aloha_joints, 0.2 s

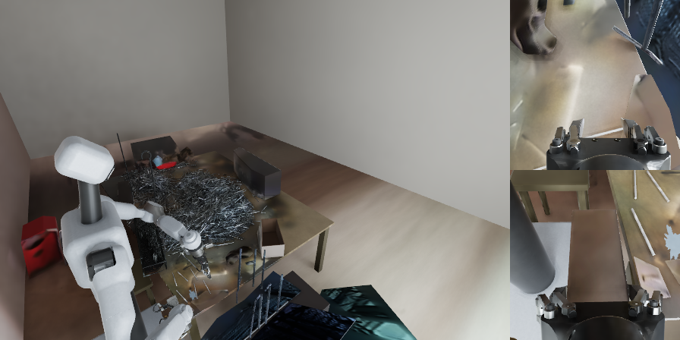R joints -70 26 -17 110 2 -9 -34, 179 -133 6, 1 58 -82, 100 0 1, 82. L joints 8 -74 51 -92 -125 34 -77, 435 -55 84, 23 -8 -97, -32 -95 0, 54. Camera 32 -1006 1263, 55 71 -45, 79 -62 0
[0.147, -1.284, 0.894, -1.597, -2.176, 0.586, -1.339, 0.62, -1.222, 0.446, -0.295, 1.919, 0.029, -0.162, -0.587, 0.93]

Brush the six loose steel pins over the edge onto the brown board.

[0.094, -1.311, 0.981, -1.547, -2.208, 0.539, -1.291, 0.60, -1.241, 0.458, -0.282, 1.899, 0.018, -0.139, -0.585, 0.46]
